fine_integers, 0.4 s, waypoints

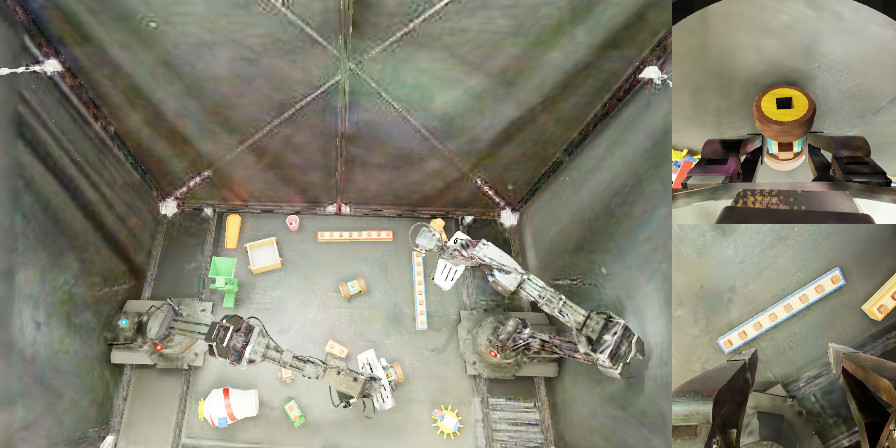R 158 -266 224, 18 21 -96, 89 -46 7, 52. L -103 -159 35, 19 -44 -88, 92 39 1, 31. Camera -219 11 1244, 44 0 -90, 3 -100 2
15762,-26576,22381,-25827,-15862,-4087,5152,-10262,-15918,3457,14949,22435,-3737,3090

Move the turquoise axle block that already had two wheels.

15760,-26573,22364,-25821,-15870,-4088,5220,-10393,-16172,4007,14929,22361,-3953,0
